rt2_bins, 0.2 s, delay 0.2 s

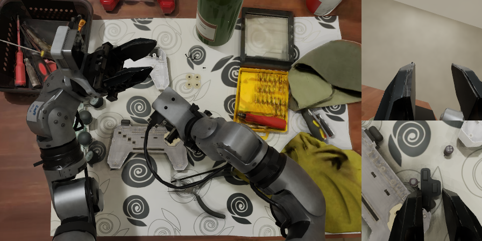R 324 28 20, 33 46 -83, 80 -60 -1, 20. L 351 58 300, 13 -80 58, -96 6 28, 37. Camera 163 5 812, 20 1 -98, 4 -100 0

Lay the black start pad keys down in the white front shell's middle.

0 128 127 143 130 127 128 211 128 128 128 128 128 128 133
